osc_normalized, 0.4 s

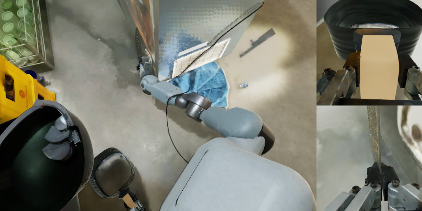R 660 -494 97, 65 -54 -54, -72 -67 -19, 3. L 214 227 165, 84 -21 -51, -24 -97 1, 36. Camera 158 28 1333, 17 -25 -95, -82 -57 0

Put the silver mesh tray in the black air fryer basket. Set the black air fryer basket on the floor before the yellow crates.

[0.074, 0.251, 0.262, -0.120, -0.011, 0.126, 1.00, 0.342, -0.207, 0.123, 0.003, 0.000, -0.021, 1.00]
